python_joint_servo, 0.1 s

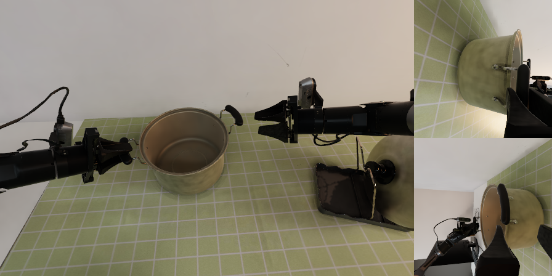R joints 3 117 -70 92 65 -49, 431 -83 152, 29 91 -29, 4 -31 -95, 48. L joints 22 96 -45 -82 61 49, 363 240 146, 54 -71 -46, 16 -45 88, 17. Camera 93 41 489, 66 2 -75, -1 -100 -4
right.servo_j([0.046, 2.048, -1.222, 1.597, 1.129, -0.860])
right.gripper.move(0.048)
left.servo_j([0.383, 1.676, -0.792, -1.427, 1.073, 0.863])
left.gripper.move(0.017)

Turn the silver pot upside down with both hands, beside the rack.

right.servo_j([0.048, 2.051, -1.237, 1.597, 1.145, -0.868])
left.servo_j([0.371, 1.687, -0.791, -1.413, 1.122, 0.876])
left.gripper.move(0.000)
